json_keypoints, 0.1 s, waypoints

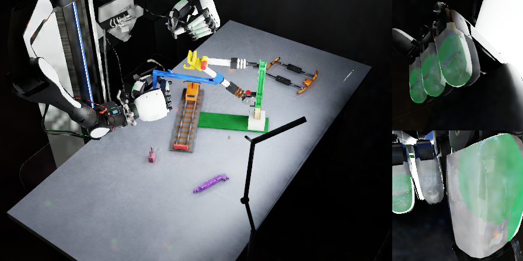R 255 4 158, -38 81 44, -89 -45 6, 12, tips 34 90 71, 35 53 75, 22 75 8, 38 73 -4, 53 71 -16. L 320 27 349, -32 -95 6, 95 -32 -3, 12, tips 28 -92 77, 26 -53 78, 19 -74 16, 36 -73 4, 52 -73 -7. Camera 999 -866 1044, -40 59 -70, 83 56 0
{"right": {"points": [301.1, -93.7, 105.0, 269.5, 11.1, 156.9, 241.2, -3.2, 158.7], "thumb": [34.0, 90.4, 70.6], "index": [34.6, 53.4, 74.7], "middle": [21.7, 75.0, 8.3], "ring": [38.1, 72.6, -4.4], "little": [53.3, 70.8, -16.1]}, "left": {"points": [358.1, 140.9, 341.7, 334.8, 22.2, 348.5, 304.4, 32.6, 349.5], "thumb": [27.6, -92.2, 76.9], "index": [26.1, -53.1, 78.1], "middle": [19.1, -73.8, 16.0], "ring": [35.5, -73.3, 4.2], "little": [51.8, -73.2, -7.4]}}

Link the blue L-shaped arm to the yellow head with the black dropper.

{"right": {"points": [301.2, -93.6, 105.0, 264.3, 8.4, 157.3, 246.4, -0.5, 158.2], "thumb": [34.1, 90.6, 70.6], "index": [34.6, 53.3, 74.8]}, "left": {"points": [360.0, 131.5, 348.8, 324.0, 16.5, 346.2, 304.6, 24.5, 346.0], "thumb": [27.6, -92.5, 77.0], "index": [26.1, -53.0, 78.1]}}
